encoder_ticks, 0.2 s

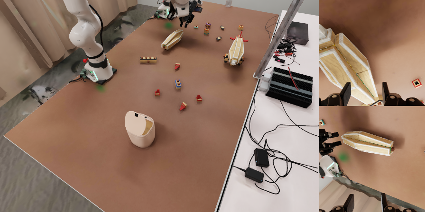R joints 18 0 9 -114 40 95 13, 353 -151 350, -49 47 -74, -9 -87 -49, 44. L joints 4 -1 -49 -149 -80 152 -38, 317 147 139, -3 -60 -80, 92 -34 21, 50. Camera 861 -1146 848, -33 52 -78, 87 50 -3
2249,2048,2152,746,2508,3127,2195,44,2089,2032,1486,348,1136,3777,1612,50

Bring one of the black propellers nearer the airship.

2249,2048,2152,746,2508,3127,2195,44,2139,1978,1553,332,1316,3708,1788,50
